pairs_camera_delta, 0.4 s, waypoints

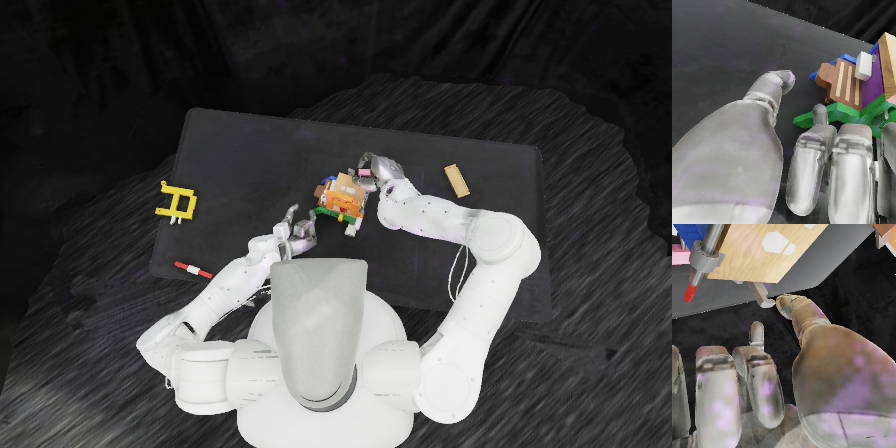R 65 -153 1229, -55 -2 83, -41 88 -25, 27, tips -45 -77 198, -43 -111 198, -24 -78 98, -3 -82 92, 18 -87 80. L -99 -43 1276, 20 -92 33, 84 33 43, 37, tips -47 70 198, -46 115 198, -25 75 101, -5 78 96, 15 80 86. Camera 1288, -1 -30 -96

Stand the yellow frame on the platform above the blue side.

R: position x=+1 y=+0 z=-2 rotation rx=-0.1 ry=+0.0 rz=+0.0 grip=+3 thumb thumb_x=+0 thumb_y=+0 thumb_z=+0 index index_x=+0 index_y=+1 index_z=+0 ring ring_x=+0 ring_y=+0 ring_z=+0 | L: position x=-107 y=-76 z=-38 rotation rx=+23.8 ry=-12.6 rz=-2.6 grip=+3 thumb thumb_x=+0 thumb_y=+1 thumb_z=+0 index index_x=+0 index_y=-1 index_z=+0 little little_x=+0 little_y=+0 little_z=+0
